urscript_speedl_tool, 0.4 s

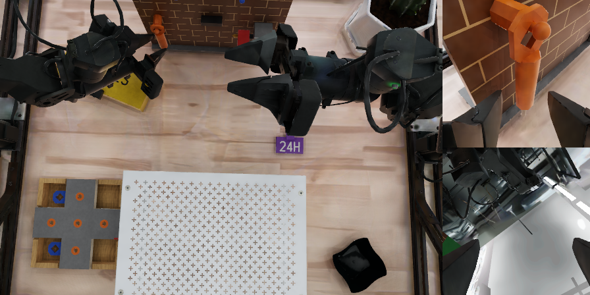R 18 424 165, -99 -12 5, 3 -61 -79, 75. L -134 662 307, 64 50 59, 68 0 -73, 34. Camera 742, 0 99 14, 100 0 0

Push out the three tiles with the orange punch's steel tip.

speedl(in_tool([0.000, 0.000, 0.000, 0.00, 0.00, 0.00]), a=5) # right
rq_move(12) # right
speedl(in_tool([0.003, 0.000, 0.020, 0.00, 0.00, -0.01]), a=5) # left
rq_move(255) # left
